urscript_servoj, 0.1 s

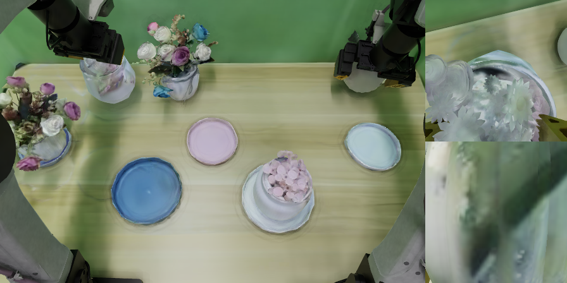R joints -12 124 100 -53 1 0, 460 -325 58, 22 -5 -98, -20 -98 0, 93. L joints 4 109 96 -60 4 13, 431 247 144, 30 -4 -95, -17 -99 -1, 57. Camera 1 2 589, 48 2 -88, 3 -100 -1
servoj([-0.2027, 2.1621, 1.7466, -0.9312, 0.0101, -0.0059]) # right
rq_move(3) # right
servoj([0.0653, 1.9071, 1.6838, -1.0484, 0.0719, 0.2249]) # left
rq_move(99) # left

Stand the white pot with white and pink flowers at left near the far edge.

servoj([-0.2051, 2.1771, 1.7391, -0.9268, 0.0081, -0.0156]) # right
rq_move(4) # right
servoj([0.0794, 1.9704, 1.6567, -0.9743, 0.0692, 0.1845]) # left
rq_move(210) # left
